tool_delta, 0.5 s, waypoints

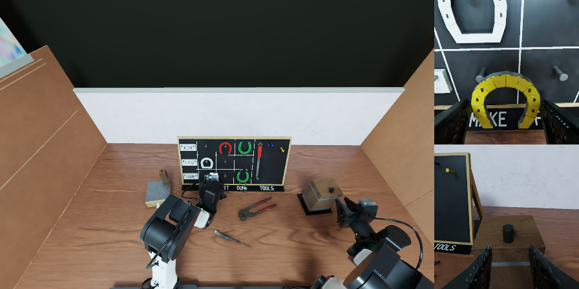R 474 660 324, -10 9 99, 100 1 10, 35. L -38 763 478, 2 41 91, 100 3 -4, 61. Camera 849, -1 72 70, 100 2 0

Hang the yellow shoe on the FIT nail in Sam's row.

R501501500500500500501 L523563509501508495460
